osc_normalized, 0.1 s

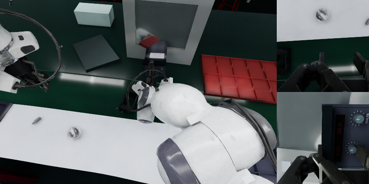R 739 -3 187, 100 0 2, 2 -9 -100, 63. L 393 391 374, 5 -1 -100, 6 100 0, 55. Camera 115 -14 849, 55 8 -83, 14 -99 0

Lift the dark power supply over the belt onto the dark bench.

[0.025, 0.003, -0.052, 0.004, 0.007, 0.000, 0.00, 0.000, 0.000, 0.000, 0.000, 0.000, 0.000, -0.24]
